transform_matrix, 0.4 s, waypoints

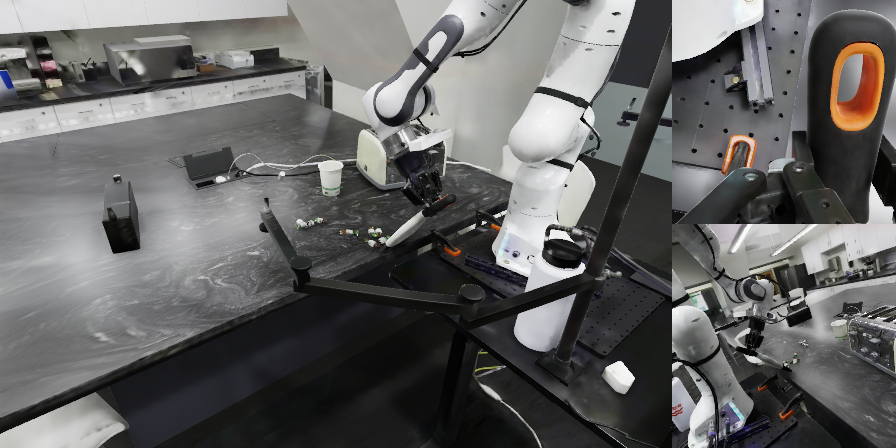R 164 -163 178, -12 65 -75, 99 17 -1, 34. Camera 941 449 710, -51 -69 -52, -80 60 0
matrix: -0.121 0.986 -0.116 0.164 0.743 0.167 0.648 -0.163 0.658 -0.008 -0.753 0.178; gripper: 0.034

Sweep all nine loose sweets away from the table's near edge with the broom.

matrix: -0.145 0.984 -0.104 0.175 0.801 0.179 0.571 -0.232 0.581 -0.001 -0.814 0.156; gripper: 0.000
